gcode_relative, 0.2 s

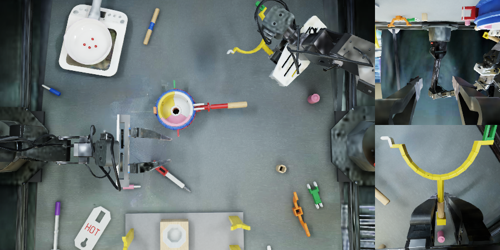R 214 -200 108, 26 31 -92, 81 -59 3, 11. L -9 50 152, -1 -99 -15, 100 -1 0, 40. Camera 0 7 849, 7 0 -100, 0 -100 0

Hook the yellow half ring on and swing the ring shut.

T1 G91 G1 X-20.6 Y46.6 Z14.6 A8.6 B-5.8 C5.9 S0.0
T2 G91 G1 X-0.8 Y0.5 Z-0.8 A0.1 B0.1 C-0.3 S40.9
